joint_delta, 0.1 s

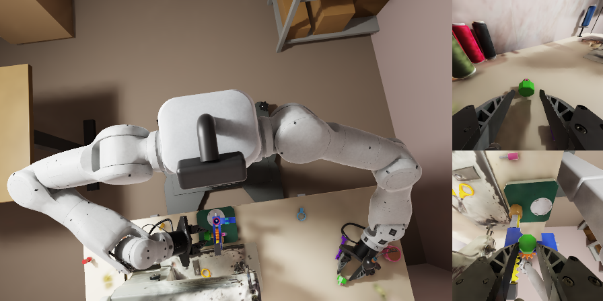R joints -85 -19 61 -133 -154 -33 -47, 249 -69 136, 5 67 -74, -100 7 0, 30. L joints 36 -24 17 -55 -84 -31 -36, 481 414 23, 73 -50 -47, -58 -81 -4, 51. Camera 113 18 1047, -16 2 -99, 14 99 0

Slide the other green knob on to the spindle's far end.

R500500500500500500500470 L506478498519494499502501
